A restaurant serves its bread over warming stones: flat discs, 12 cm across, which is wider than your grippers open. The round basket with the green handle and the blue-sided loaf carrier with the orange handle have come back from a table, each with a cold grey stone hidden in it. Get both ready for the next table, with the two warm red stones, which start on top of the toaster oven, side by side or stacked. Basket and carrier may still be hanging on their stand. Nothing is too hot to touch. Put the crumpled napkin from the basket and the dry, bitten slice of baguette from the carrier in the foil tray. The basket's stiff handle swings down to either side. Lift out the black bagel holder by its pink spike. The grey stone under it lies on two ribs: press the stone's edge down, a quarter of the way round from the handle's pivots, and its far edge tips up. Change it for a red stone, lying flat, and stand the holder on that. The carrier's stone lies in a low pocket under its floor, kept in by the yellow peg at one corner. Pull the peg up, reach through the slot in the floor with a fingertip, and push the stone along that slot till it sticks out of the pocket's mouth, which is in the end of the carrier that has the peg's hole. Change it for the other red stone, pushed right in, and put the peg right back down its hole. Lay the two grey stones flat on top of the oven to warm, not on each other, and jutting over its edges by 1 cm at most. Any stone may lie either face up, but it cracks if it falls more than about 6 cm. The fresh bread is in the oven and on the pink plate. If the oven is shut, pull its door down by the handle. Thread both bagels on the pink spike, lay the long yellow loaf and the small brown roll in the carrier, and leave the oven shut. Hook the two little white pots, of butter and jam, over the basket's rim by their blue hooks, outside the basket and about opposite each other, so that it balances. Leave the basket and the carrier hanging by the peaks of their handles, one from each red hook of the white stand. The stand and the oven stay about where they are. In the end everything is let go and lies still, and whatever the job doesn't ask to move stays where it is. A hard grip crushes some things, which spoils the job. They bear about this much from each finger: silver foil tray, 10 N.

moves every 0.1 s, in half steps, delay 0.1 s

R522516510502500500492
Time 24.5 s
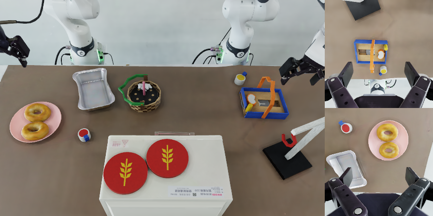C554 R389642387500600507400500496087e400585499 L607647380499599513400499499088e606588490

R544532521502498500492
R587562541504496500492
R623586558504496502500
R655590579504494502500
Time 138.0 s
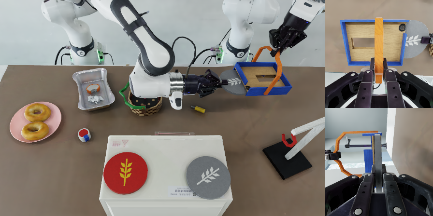C554 R562676406598512516488599500011e429604467 L601649416486599497403486481015e619589537

R388478504496498504490
R390476500496498506490
R389466468496506510490
R387458436496514514490
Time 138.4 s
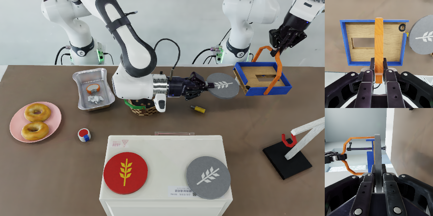C554 R548674400598513513487599500011e423600470 L601649416486599498403486481015e619589537

R384450404498522516490
R384450384496528518490
R386450374496530520490
R392450366496532520490
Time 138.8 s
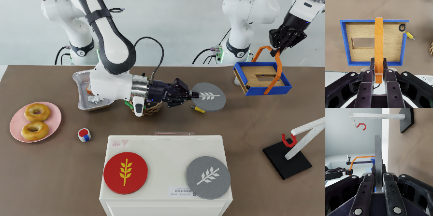C554 R529668379598520496480598502011e418596472 L601649416486599498403486481015e619589537

R396448362498532520490
R398450358498532520490
R404452362496530518490
R410454364496528518490
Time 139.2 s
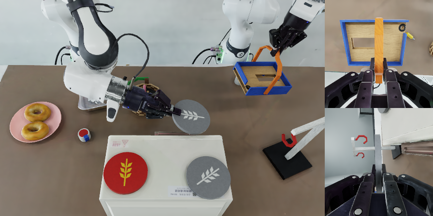C554 R513661356593529477472596506011e415596472 L601649416486599498403486481015e619589537

R430470387498522516490
R446486403498518514490
R471514436498510510490
R487534462498504506490
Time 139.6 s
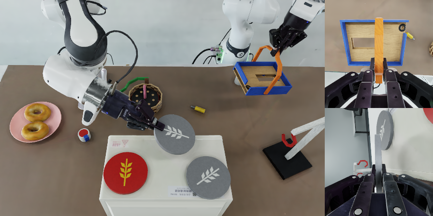C554 R502656341588533465468594509011e415597470 L601649416486599498403486481015e619589537

R496532480
R500520490
R500504492
R500494494494498504490
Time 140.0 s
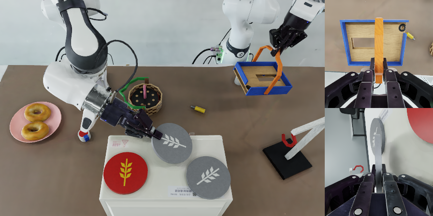C554 R502661339587535465467594511011e415599467 L601649416487599498403487481015e619589537

R498492496494498504490
R500494498496498504490
R500496500496496504490
hold
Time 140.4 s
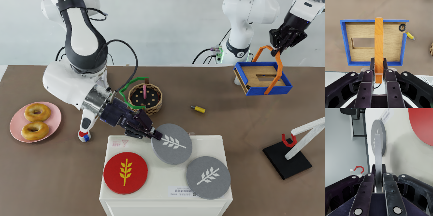C554 R502660338587535465466594510011e415599467 L601649416487599498403487481015e619589537

hold
hold
hold
hold
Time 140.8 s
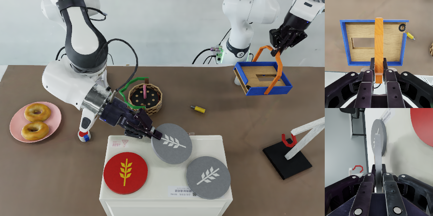C554 R502660338587536465465593509011e415599467 L601649416487599498403487482015e619589537

hold
R500512498502502500490
R498522496506502500490
R498528494506504500490
R496530494508504500490
R498520494506504500490
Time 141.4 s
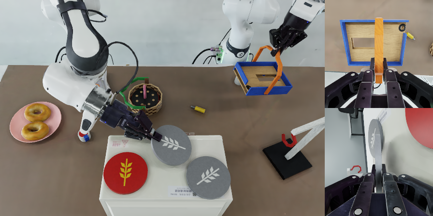C554 R501663338586536465465593510011e415600466 L601649416487599498403487482015e619589537

R498510496506504500490
hold
hold
R502502498506502506525
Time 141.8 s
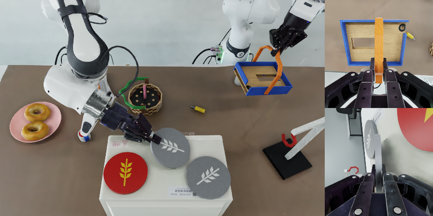C554 R501665338586537465464593511011e415600465 L601649416487599498403487482015e619589537

R504506500508502514525
R508512500510502522525
R510518500512504526515
R512522500512504528500
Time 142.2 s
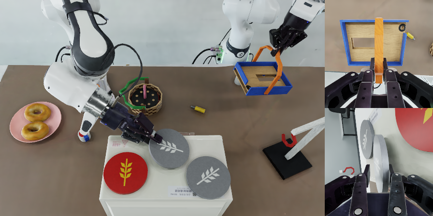C554 R501666338583545467457589514034e416600465 L601649416487599498403487482015e619589537

R512524500512504528500
R508526498512504528500
R504526498510504526500
R490520500508502518500
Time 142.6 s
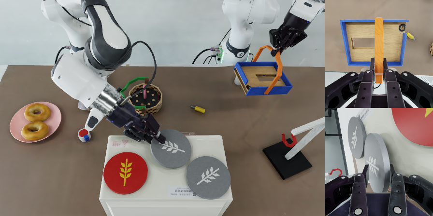C554 R502669339574560469443580519036e418600466 L601649416487599498403487482015e619589537

R476514504506502510500
R468510507504502506500
R462510511
R464488519
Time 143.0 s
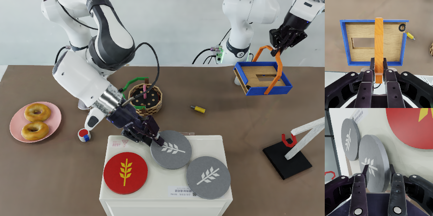C554 R500670337571563469440578519036e419601466 L601649416487599498403487482015e619589537

R464466527
R460442527502498506524
R454424523500498510524
R452438491492494528523
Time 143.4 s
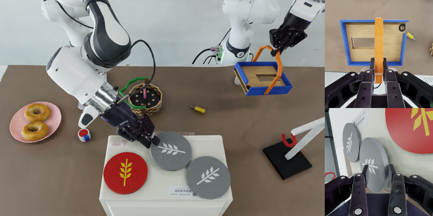C554 R497666337570564468438577518042e418600467 L601649416487599498403487481015e619589537

R453462461485490542511
R459494419475486560500
R466518387469484571500
R472534362465482579500
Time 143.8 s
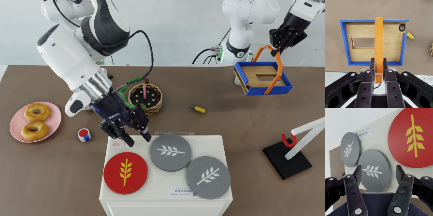C554 R487657329552577462418557504060e419602465 L601649416487599498403487481015e619589537

R479540346463482583500
R483538352465484577500
R484530362467486571500
R488520394473490556500
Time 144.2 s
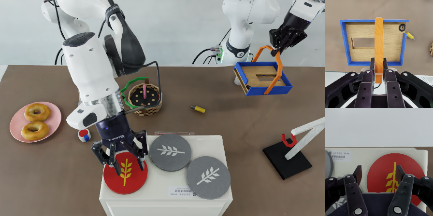C554 R483662311527583451404524489060e426613455 L601649416487599498403487481015e619589537

R491510420479492542500
R495502454488494528500
R496496478494496518500
R498492494498498512500
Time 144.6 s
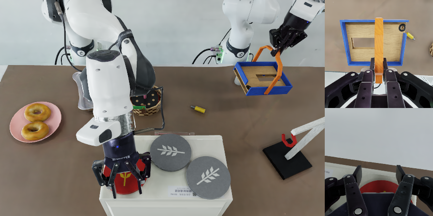C554 R482665298513581442401504483060e431626447 L601649416487599498403487481015e619589537

R496492502502498508500
R496496506502500508500
R496500504502500508500
R498502504
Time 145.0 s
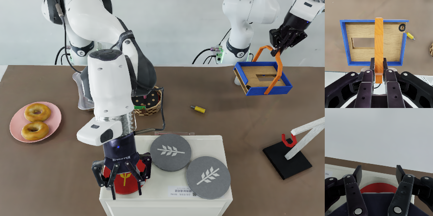C554 R481664298512581442401502483060e432628446 L601649416487599498403487481015e619589537

R502504502
hold
hold
hold
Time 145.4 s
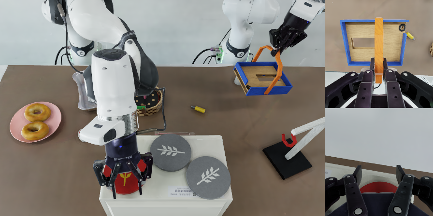C554 R482664298510581443402500483060e432629446 L601649416487599498403487481015e619589537

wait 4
R498518500
R498536500
R498550500
R498556500
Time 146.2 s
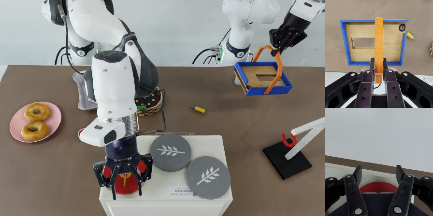C554 R481666298509582443401499483060e433629446 L601649416487599498403487481015e619589537

R500550500
R502542504
R504526506
R504514508
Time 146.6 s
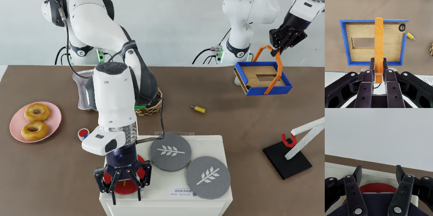C554 R481673297509582443401499483060e433630445 L601649416487599498403487481015e619589537

R504506508
R504502508
R502504520
R499504532
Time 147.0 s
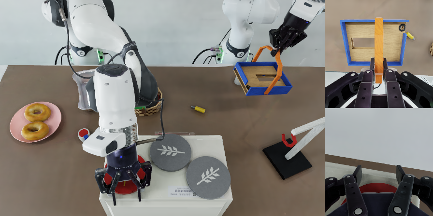C554 R481674297509581443402499483060e433630446 L601649416487599498403487481015e619589537

R493506552
R489506566
R485506578506502498500
R481508584506502496500
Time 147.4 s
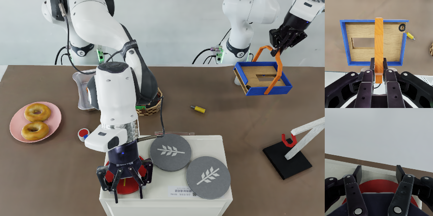C554 R482674300510580441402498481060e433625449 L601649416487599498403487481015e619589537

R479508586506502496500
R477510586506504498500
R477512588506504498500
R479514588504504498500
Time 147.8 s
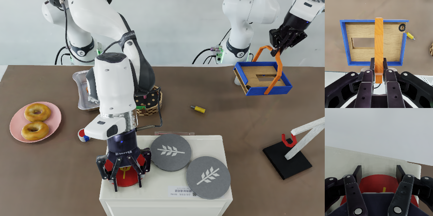C554 R480673308510580441402499481060e432615456 L601649416487599498403487481015e619589537

R479516588504504498500
R479516588504504498500
R476518590506502496500
R478518590506502496500
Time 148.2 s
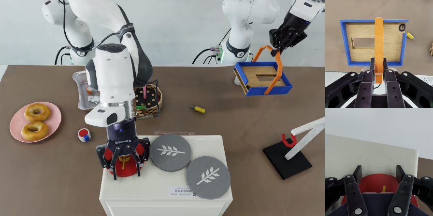C554 R479673315510580441402498481060e430608462 L601649416487599498403487481015e619589537

R479520582506502496500
R481518576506504498500
R483518562506504498500
R487516548504504498500
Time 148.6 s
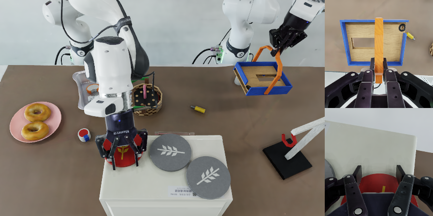C554 R478673322510580441402498481060e429604467 L601649416487599498403487481015e619589537

R489516538
R491516530
R492516528
R492516528
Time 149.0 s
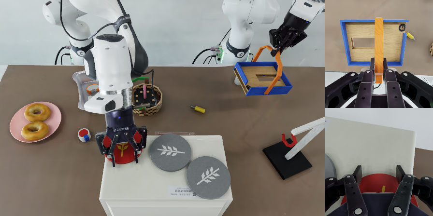C554 R477673324510580441402498481060e428602469 L601649416487599498403487481015e619589537

R492516528
R492514524
R494514518
R496510508
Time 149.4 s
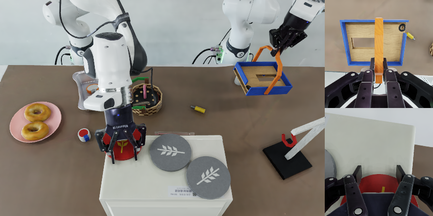C554 R476674326510581442402500482060e427601470 L601649416487599498403487481015e619589537

R498508502
R500508498
R500508498
R500508498
R500508498
R500508496
R500508496
R500508496
R500508496
R500506496
R502486492
R502464488
R498438492498498504468
